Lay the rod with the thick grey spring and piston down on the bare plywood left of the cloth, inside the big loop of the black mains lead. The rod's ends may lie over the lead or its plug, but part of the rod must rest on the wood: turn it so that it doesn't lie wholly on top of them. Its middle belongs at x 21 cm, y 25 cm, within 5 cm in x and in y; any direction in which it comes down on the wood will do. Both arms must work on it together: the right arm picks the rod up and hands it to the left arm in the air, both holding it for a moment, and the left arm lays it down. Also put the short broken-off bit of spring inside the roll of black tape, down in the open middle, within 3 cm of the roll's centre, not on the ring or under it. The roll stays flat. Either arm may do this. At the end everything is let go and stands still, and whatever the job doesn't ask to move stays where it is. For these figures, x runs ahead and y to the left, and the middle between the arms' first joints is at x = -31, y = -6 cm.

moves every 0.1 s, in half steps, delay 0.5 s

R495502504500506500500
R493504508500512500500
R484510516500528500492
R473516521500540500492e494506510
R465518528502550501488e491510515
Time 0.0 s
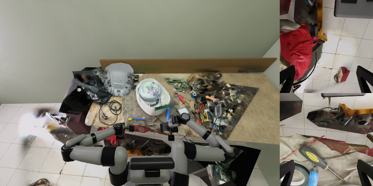C551 R560751353500600499400500501089e621688296 L465761351498600498506498400089e414673296

R463512538503554502492
R463508546506556501488
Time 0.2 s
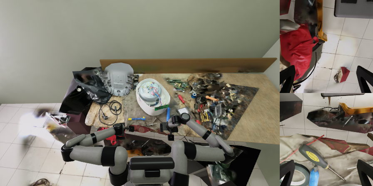C551 R560752354500600500400500504089e621688296 L465761351498600498506498400089e414673296

R456518530501554503492
R456520530501556503488e475536530
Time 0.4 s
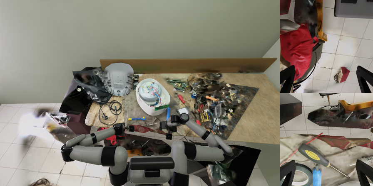C551 R558753356501600499401501517083e621689297 L465761351498600498506498400089e414673296

R457522528501556503492e471526536
R465512535504550500490
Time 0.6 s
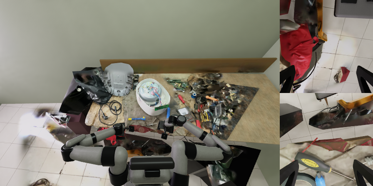C551 R555755358500600499407501536075e620691298 L465761351498600498506498400089e414673296

R471504545507546500494
R457524537501546503491
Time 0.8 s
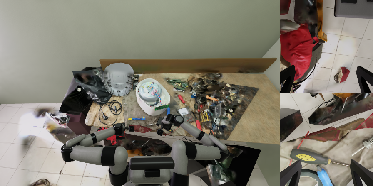C551 R551756364500600502416499554067e618696301 L465761351498600498506498400089e414673296

R448534544501550503495e441526560
R451532538501544503494e443508559
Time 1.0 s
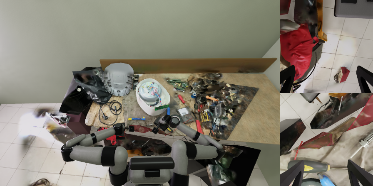C551 R546760364499600499429500570059e615701303 L465761351498600498506498400089e414673296

R463514543506536501500
R475518538506524501500
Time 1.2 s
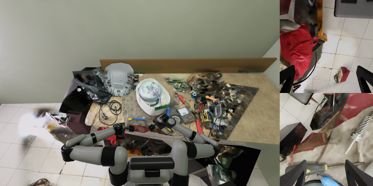C551 R543760369500600503443497582053e612704307 L465761351498600498506498400089e414673296

R480538521500512500500
R491538511e484490519
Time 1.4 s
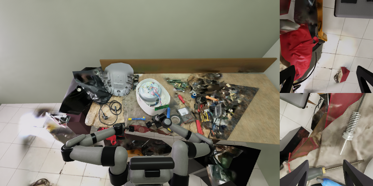C551 R540763373500600502459498591047e607709311 L465761351498600498506498400089e414673296

R497534505e493480515
R502514504
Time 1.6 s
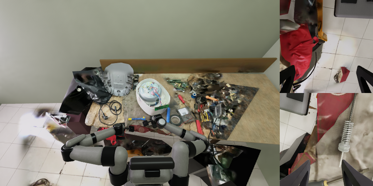C551 R535767375499600502473498596044e602710317 L465761351498600498506498400089e414673296

R508496514
R503498507
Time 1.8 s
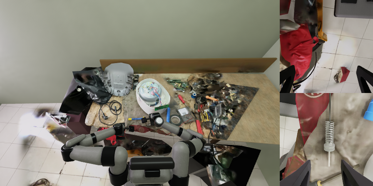C551 R533768380499600505480495598043e598711319 L465761351498600498506498400089e414673296

R504500505
R504500505
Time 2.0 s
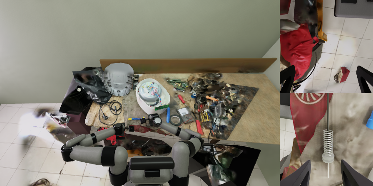C551 R531774378499600501480499598043e597711321 L465761351498600498506498400089e414673296

R504500505
R504500505
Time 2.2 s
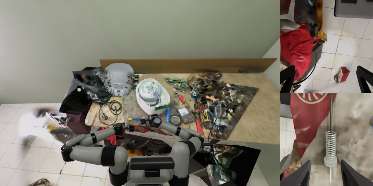C551 R531774379500600503481497598043e596710321 L465761351498600498506498400089e414673296

R504500505
R502500504
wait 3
R506506506500496500495
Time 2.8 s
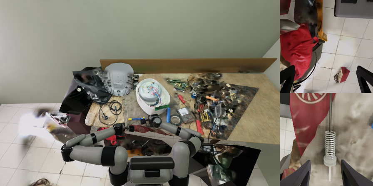C551 R531774380500600503481497598043e596710321 L465761351498600498506498400089e414673296

R509512512500494500495
R508522510
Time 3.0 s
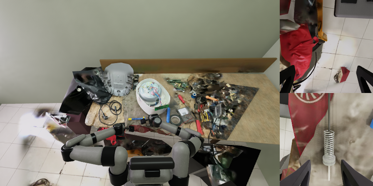C551 R532774380500600503481497598043e596710321 L465761351498600498506498400089e414673296

R503530502e495496504
R499530495e495494504
R498524492
R493506500502498501462
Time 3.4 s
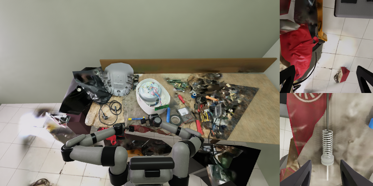C551 R532774382500600504479496598038e596710321 L465761351498600498506498400089e414673296

R496502500500498500462
R497502498500498500477
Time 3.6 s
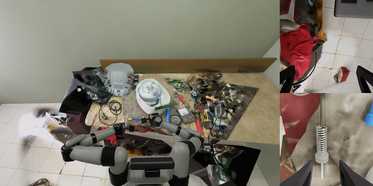C551 R533775383500600505479495598038e596710321 L465761351498600498506498400089e414673296

R498502496500498500481
R498502496500498500481
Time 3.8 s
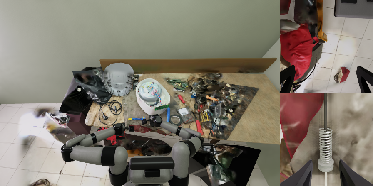C551 R534779382500600503480497598038e596710321 L465761351498600498506498400089e414673296

R497502498500498500481
R497502498
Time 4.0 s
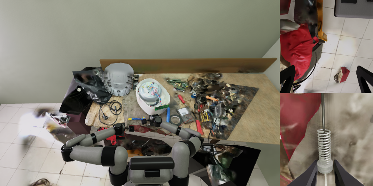C551 R533780382500600504480496598022e596710322 L465761351498600498506498400089e414673296

hold
hold
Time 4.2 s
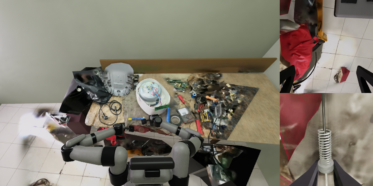C551 R533780382499600504480496598020e596710322 L465761351498600498506498400089e414673296

hold
R496486495 L498496503504506498500
R493470491502496501490 L496494507507512497500
R482446487503492502490 L488486516511524493494
R474430485504492505490 L485478526519536488494
R467440489510484511490 L476470532526544488490e502444443
R464458495514474515490e520478491 L471470534527548486494e504448446
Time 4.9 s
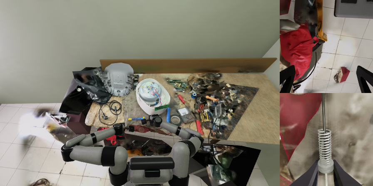C551 R533779382499600504479496598020e596710322 L465761351499600498505498400089e414673296

R450466502520464521490e521490485 L471466541529548487491
R437464504524460526490 L476466544531548488494
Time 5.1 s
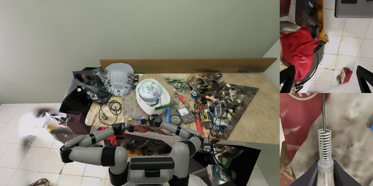C551 R531775381498600506476494597020e597708322 L465761352502600501496501400087e414671293

R418460512528456531490 L488474535527550486490
R413470509525456529490 L492476533525550485494
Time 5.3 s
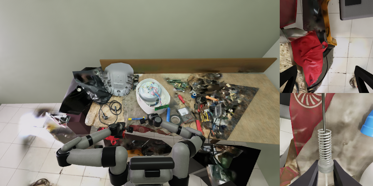C551 R528769381496600508473491596020e598706322 L465759354507600507484508402082e413668289

R421478511523456528490 L496482530524550484491
R425474520525456529490 L503484530524550484494
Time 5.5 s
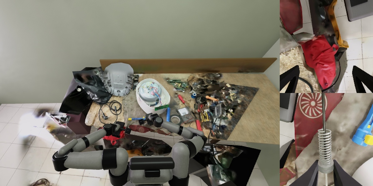C551 R524766380488599512464484592020e599705321 L463756357515598513467518407076e414663284

R428476522526456530490 L512486531524552484491
R430478523526456530490 L523488528525552482494
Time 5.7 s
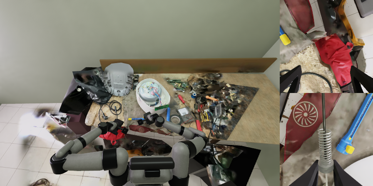C551 R516761382476595520452471583020e601705320 L462752362523595521452530417069e414661282

R431480526526456530490 L526490527525552482491
R430478528526456530490 L528492526524552484494
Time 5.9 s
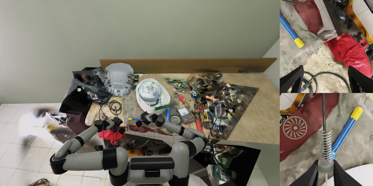C551 R508758382464590523442459570020e601707319 L461749365533591525440540431063e413661283

R437480523522464525490 L533492527522552483491
R445480521518470520490 L536494526522550483495
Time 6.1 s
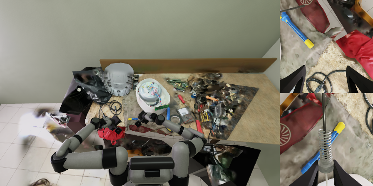C551 R498755385447582524436444552020e598710321 L461746370544586526430551451056e413664286

R463482515513480513490 L534498521518542485494
R476488513509488508490 L531502514513534487500
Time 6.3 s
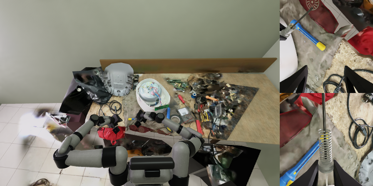C551 R493753386438575522435435540020e596712322 L462745372552582526426558465051e413666289

R489488507506494506490 L521502508508524491500
R496492507 L511504504503514495500
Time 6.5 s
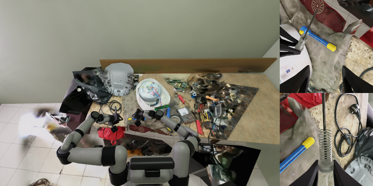C551 R487752389428567518437426524020e591714325 L464743375560577523424564485045e413671294

R500496504 L505504499501506498500e498530503
R501496505 Le496522500
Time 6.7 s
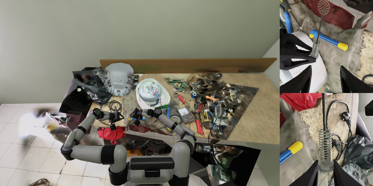C551 R482752390423562514440421514020e586716327 L467742378567572518427568503040e413676300

R502496504 L502510492
R502496504 L501510491
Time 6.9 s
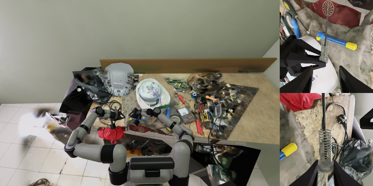C551 R480751390420559512441420510020e584716328 L470741380572568514430570514038e414681303

R501496505 L500504496
R501498505 L499502497
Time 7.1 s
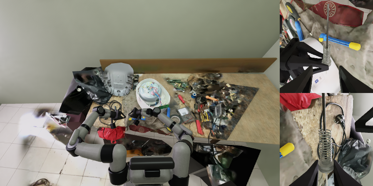C551 R479750390420559512442419510020e584716328 L471741381573567512432571518038e415683304

R502498504
R501496505 L500502496
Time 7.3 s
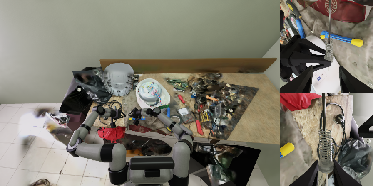C551 R479751390420559512442419510020e584716328 L471741382574566513432571519038e414685304

R501496505 L500502496
R502496504
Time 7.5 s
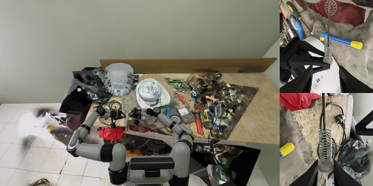C551 R479751390420559512442419510020e584716328 L471741381574567512432571519038e414685304

R501496503 L499502497
R501496505
R501498505
R502496504
R502496504
R500496504 L499502497
R500496504
R502496504
R502496504
R502496504
R501496505
R500496504
R501498503
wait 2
L507508500
L513516501
L527530502
L539538505e507548509
L540532503e507550509
L532526501498502496500
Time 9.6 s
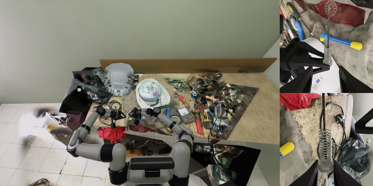C551 R480750391420559512442419510020e584716328 L471742381573567512432571518038e414685304

L521518501
L519512504
